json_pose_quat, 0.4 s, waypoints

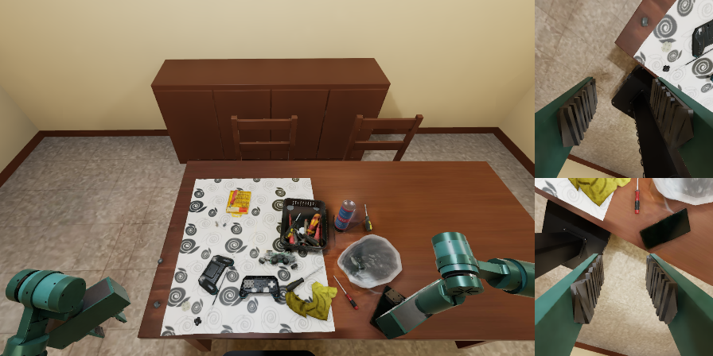R 218 -319 288, 5 1 -100, 45 -89 1, 36. L 210 400 289, 0 -1 -100, 61 -79 1, 46. Base. Head 0 48. Camera 63 3 1022, 66 0 -75, -1 -100 0
{"right": {"position": [0.218, -0.319, 0.288], "rotation": [0.001, -0.973, -0.231, -0.024], "gripper": 0.036}, "left": {"position": [0.210, 0.400, 0.289], "rotation": [0.005, 0.946, 0.323, 0.000], "gripper": 0.046}, "base": [0.000, 0.000, 0.000], "head": [0.000, 0.846]}

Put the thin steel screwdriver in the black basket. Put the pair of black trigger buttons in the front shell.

{"right": {"rotation": [0.000, -0.973, -0.230, -0.024]}, "left": {"rotation": [0.005, 0.946, 0.323, -0.001]}, "base": [0.020, 0.002, 0.000]}
